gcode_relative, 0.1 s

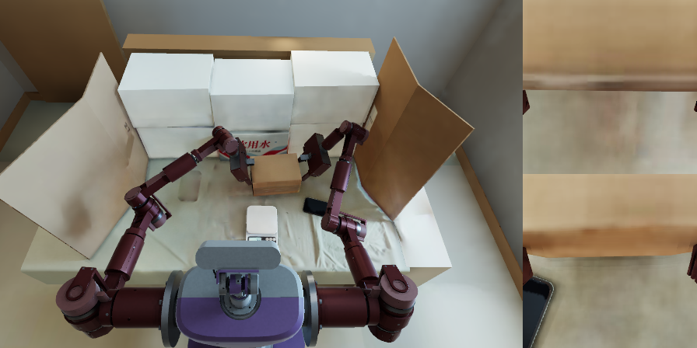R 626 -238 126, -4 45 -89, 100 9 1, 92. L 607 -5 120, 3 -35 -93, -99 -10 0, 92. Camera -154 -27 1245, 56 -3 -83, -1 -100 3

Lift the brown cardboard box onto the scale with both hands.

T1 G91 G1 X-11.1 Y2.4 Z8.3 A0.0 B0.0 C0.0 S91.9
T2 G91 G1 X-10.4 Y2.1 Z7.4 A0.0 B0.0 C0.0 S91.8
